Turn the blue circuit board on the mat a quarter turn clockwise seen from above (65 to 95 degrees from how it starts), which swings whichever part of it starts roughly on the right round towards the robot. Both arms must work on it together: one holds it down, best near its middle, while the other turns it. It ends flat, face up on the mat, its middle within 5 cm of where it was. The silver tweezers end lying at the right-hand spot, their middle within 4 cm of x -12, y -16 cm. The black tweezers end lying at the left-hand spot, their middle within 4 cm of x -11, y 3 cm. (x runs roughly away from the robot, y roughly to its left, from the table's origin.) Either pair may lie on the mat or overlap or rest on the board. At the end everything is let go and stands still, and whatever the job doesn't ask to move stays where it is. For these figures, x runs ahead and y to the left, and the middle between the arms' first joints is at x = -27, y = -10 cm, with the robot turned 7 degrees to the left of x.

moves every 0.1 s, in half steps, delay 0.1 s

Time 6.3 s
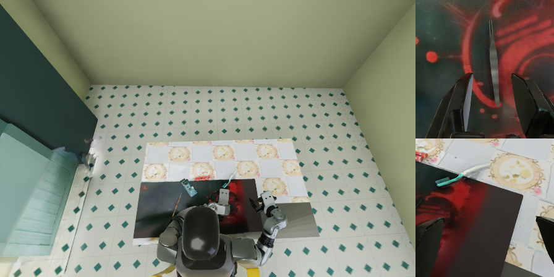C560 R569754316466559573592502540082e561742249 L525784310503595531599501486036e478739286

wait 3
L500504504
L500510506500502500500
L498512508
L496516506
L496518504e507514480
L496514502e507516478
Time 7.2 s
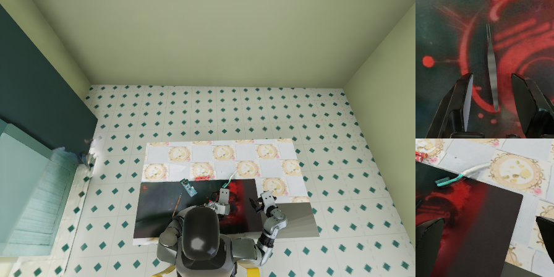C560 R569754316466559573592502540082e561742249 L525786311504595532599501485036e478738286

L496514502
L494514508
L496514500
Re500500500 L498510498e500502498
L496512496
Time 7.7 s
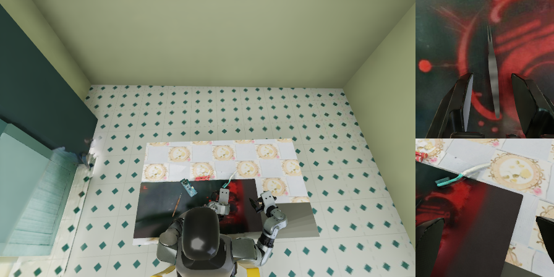C560 R569754316466559573592502540082e561742249 L525788312504595532599501485036e480740284

L496516496
Re500500500 L496514496e498502498
L496516496
L500500500500500500500
L500500500
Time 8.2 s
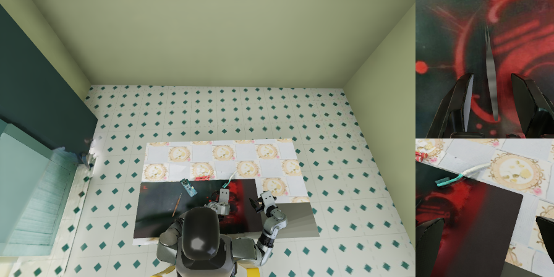C560 R569754316466559573592502540082e561742249 L526789312505594533599500485036e480740284

hold
hold
L498502498500500500464
L498502498500500500464
L498502498500500500478
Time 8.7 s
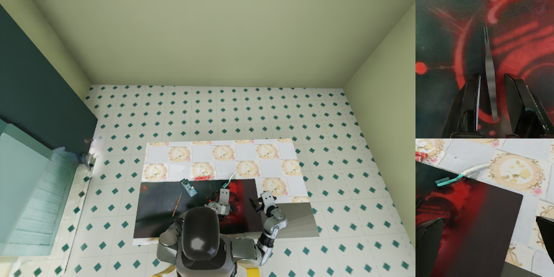C560 R569754316466559573592502540082e561742249 L526788312505594533599500485014e480740284

L498504498498500500495
L496504498498500500495
L496504498498500502495
L496494500
L498486500
L500466498
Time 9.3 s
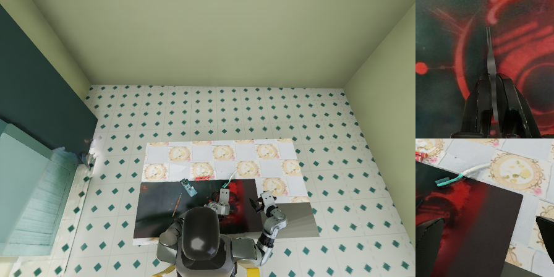C560 R569754316466559573592502540082e561742249 L525788312504594533599501485005e480740284

L504444500
L506454502
L506474502e502502496
L504490502e504504492
L504494502
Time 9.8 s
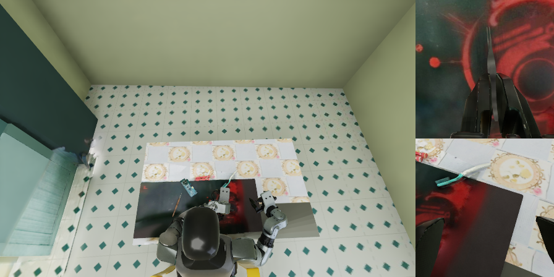C560 R569754316466559573592502540082e561742249 L525782312504595532599501485005e480739285

L502494504
L504494500
L504496500
L504496502
L502500500
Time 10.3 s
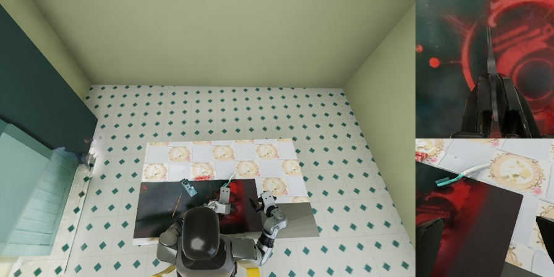C560 R569754316466559573592502540082e561742249 L526781312504595532599501485005e480740284

hold
hold
hold
hold
L486500495500502500495
L474500493500504500495
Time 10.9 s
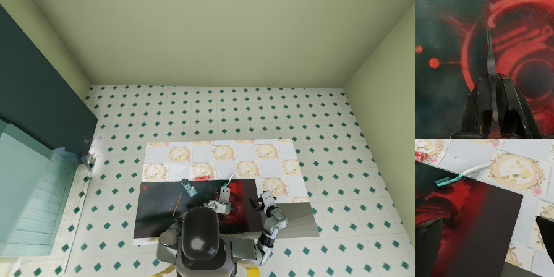C560 R569754316466559573592502540082e561742249 L525781312504595532599501485005e479740284

L451496485500510498495
L435494479500514498495
L443492477500514498495e434518489
L447490475500514496495
L439492473498514496495
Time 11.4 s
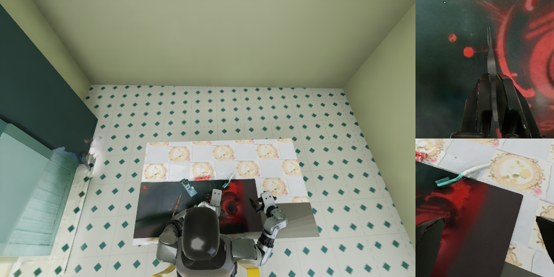C560 R569754316466559573592502540082e561742249 L513781309505594533598502479005e468744282

L436496469496514498495
L442492467496518496495
L435492473498516496495
L435494475498514498495
L439492473498516496495
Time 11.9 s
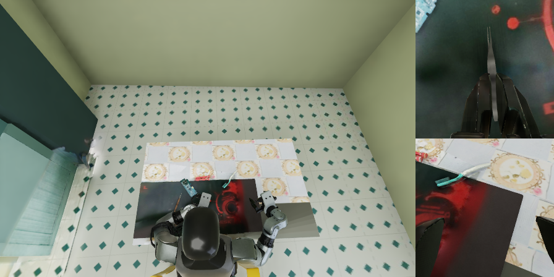C560 R569754316466559573592502540082e561742249 L497781304507595531595502470005e451743278

L435492473498516496495
L433494475498514498495
L439496475498514496495e429454472
L443498477498514496495e437452473
L445500479500512498495
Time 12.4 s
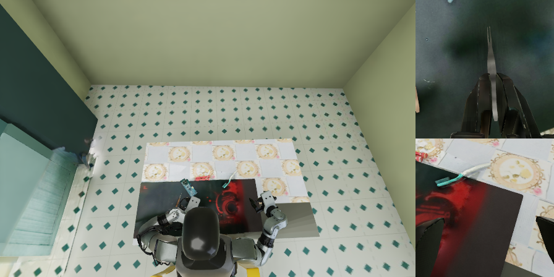C560 R569754316466559573592502540082e561742249 L483781299511595529592501461005e437737272

L461500484500510496495
L474508495
L484518499
L490522499
L488522499
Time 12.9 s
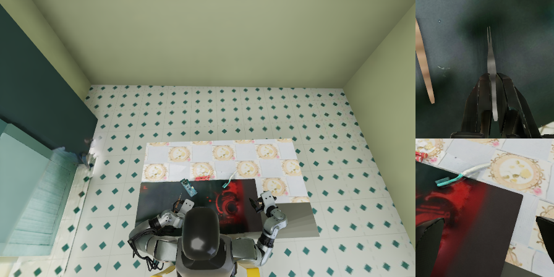C560 R569754316466559573592502540082e561742249 L476783296515595528590499455005e430731267

L490518497
L492518496
L492518496
L494516496
L492514496
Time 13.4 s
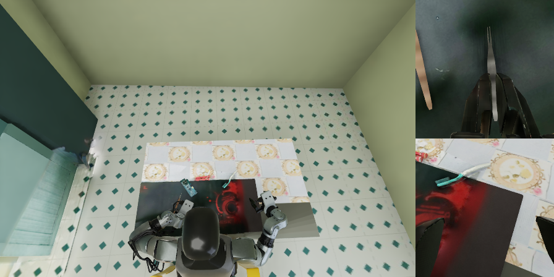C560 R569754316466559573592502540082e561742249 L476786296515595529589499455005e430732266

L494514496
L494510496498500502522
L494506496498500502522
L492504496498500502516
L492504498
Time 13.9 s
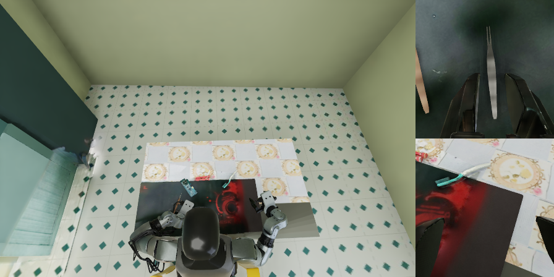C560 R569754316466559573592502540082e561742249 L476788296515595529589499455024e431733266

L492504498
L492502496
L494502496
L496502498
hold
